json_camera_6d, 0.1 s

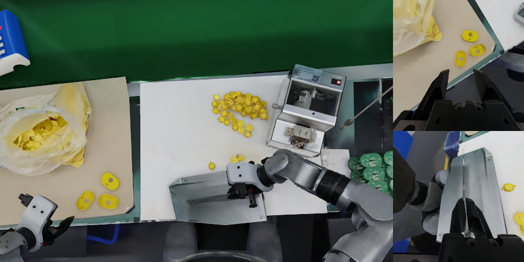R 84 158 779, -64 50 59, -10 -81 58, 3. L -316 194 756, 29 -22 93, 87 47 -16, 45. Camera 851, -6 -20 -98
{"right": {"position": [0.084, 0.158, 0.779], "rotation": [-0.764, -0.308, -0.567, -0.101, -0.811, 0.576], "gripper": 0.003}, "left": {"position": [-0.316, 0.194, 0.756], "rotation": [0.399, -0.856, -0.327, 0.869, 0.468, -0.164], "gripper": 0.045}}

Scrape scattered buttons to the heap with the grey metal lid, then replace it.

{"right": {"position": [0.083, 0.132, 0.785], "rotation": [-0.754, -0.351, -0.555, -0.038, -0.820, 0.571], "gripper": 0.000}, "left": {"position": [-0.316, 0.194, 0.756], "rotation": [0.400, -0.856, -0.326, 0.868, 0.468, -0.164], "gripper": 0.046}}
